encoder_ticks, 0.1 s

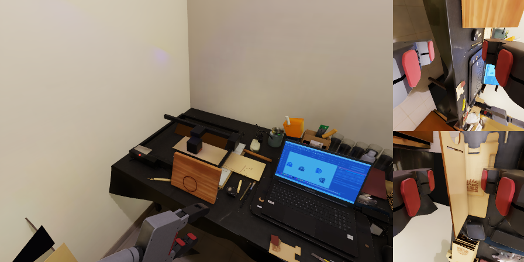R joints 146 -46 51 49 36 -99 17, 416 -855 44, -15 -31 -94, 40 85 -34, 106. L joints -71 -94 152 -123 29 62 -101, 529 1 101, 61 -55 -57, 43 -38 82, 106. Torso joints 582. Base. Camera 130 1 802, 83 0 -56, 0 -100 -1
3709,1525,2627,2604,2462,926,2237,106,1244,975,3772,647,2376,2748,894,106,582,0,0,2048

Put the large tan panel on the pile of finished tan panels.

3711,1528,2629,2603,2467,926,2219,106,1244,975,3772,647,2376,2748,894,106,582,0,0,2048
